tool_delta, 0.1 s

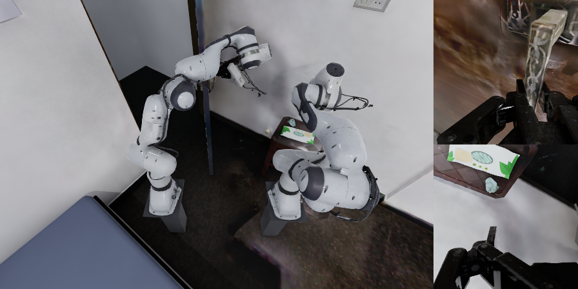R 455 735 869, 3 88 48, -100 1 4, 87. L -25 679 1070, -82 52 26, -54 -84 -3, 19. Camera 1144, -1 78 62, 100 2 0

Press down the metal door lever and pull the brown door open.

L497495498500500501481
